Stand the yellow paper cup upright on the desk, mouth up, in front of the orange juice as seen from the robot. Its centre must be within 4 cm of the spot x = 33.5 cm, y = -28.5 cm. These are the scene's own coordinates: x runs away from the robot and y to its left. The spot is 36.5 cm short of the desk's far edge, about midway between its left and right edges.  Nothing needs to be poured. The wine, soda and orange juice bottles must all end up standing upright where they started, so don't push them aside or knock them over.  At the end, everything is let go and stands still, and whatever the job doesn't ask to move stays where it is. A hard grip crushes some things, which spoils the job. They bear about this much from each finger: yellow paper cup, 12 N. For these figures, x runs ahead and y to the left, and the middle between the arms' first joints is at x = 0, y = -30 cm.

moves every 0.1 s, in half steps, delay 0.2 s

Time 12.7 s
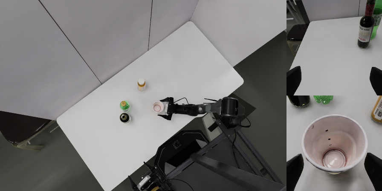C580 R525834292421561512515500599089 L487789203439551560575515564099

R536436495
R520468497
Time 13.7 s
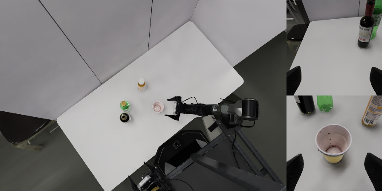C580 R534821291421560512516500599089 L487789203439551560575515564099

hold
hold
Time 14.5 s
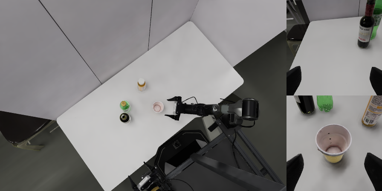C580 R534821291421560512516500599089 L487789203439551560575515564099

hold
hold
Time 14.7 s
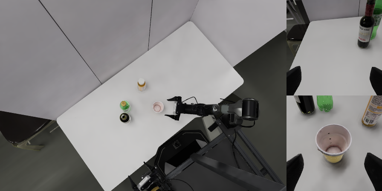C580 R534821291421560512516500599089 L487789203439551560575515564099

hold
hold
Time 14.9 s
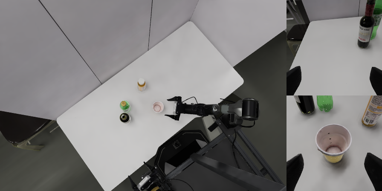C580 R534821291421560512516500599089 L487789203439551560575515564099

done
